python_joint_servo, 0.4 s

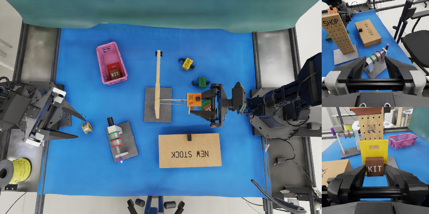R joints 1 14 77 1 -87 5, 4 -133 110, 3 99 -10, 100 -3 -4, 37. L joints -19 -57 62 -4 16 4, -94 213 248, -31 -84 -44, -94 35 1, 43. Camera -132 -15 771, 19 0 -98, 2 -100 1
right.servo_j([0.015, 0.242, 1.336, 0.018, -1.520, 0.080])
right.gripper.move(0.037)
left.servo_j([-0.329, -0.991, 1.087, -0.068, 0.272, 0.061])
left.gripper.move(0.043)

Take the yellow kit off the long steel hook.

right.servo_j([-0.056, 0.117, 1.358, 0.006, -1.145, 0.076])
right.gripper.move(0.026)
